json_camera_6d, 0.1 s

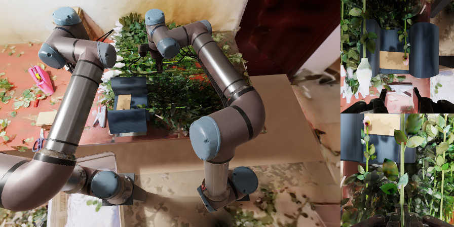R -53 -226 972, 2 46 89, -8 -88 46, 5. L -328 -169 860, 2 46 89, 7 89 -46, 44. Camera 1847, -1 -46 -89
{"right": {"position": [-0.053, -0.226, 0.972], "rotation": [-0.997, 0.077, -0.016, -0.076, -0.885, 0.460], "gripper": 0.005}, "left": {"position": [-0.328, -0.169, 0.860], "rotation": [0.997, -0.074, 0.021, 0.075, 0.887, -0.456], "gripper": 0.044}}

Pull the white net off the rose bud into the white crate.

{"right": {"position": [-0.036, -0.155, 0.945], "rotation": [-0.997, 0.075, -0.019, -0.076, -0.888, 0.454], "gripper": 0.000}, "left": {"position": [-0.328, -0.169, 0.860], "rotation": [0.997, -0.074, 0.023, 0.076, 0.886, -0.457], "gripper": 0.044}}
